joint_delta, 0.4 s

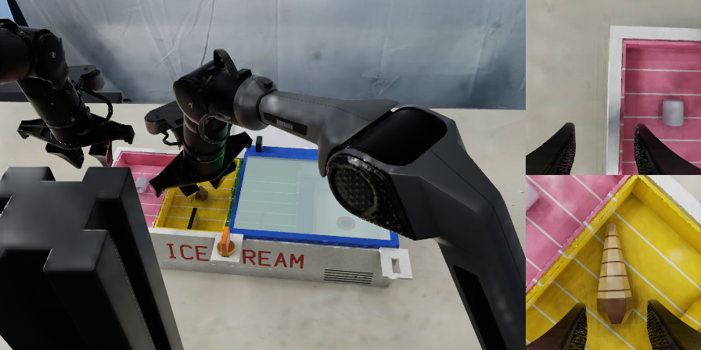R joints 46 130 -110 -4 57 8, 378 65 89, 27 15 -95, 63 -77 6, 40. L joints -11 105 -77 1 54 -5, 399 235 124, 26 -3 -97, -7 -100 1, 40. Camera -157 -48 592, 75 2 -66, 3 -100 0

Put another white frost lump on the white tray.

R491385584499520513535 L461527464499530482501
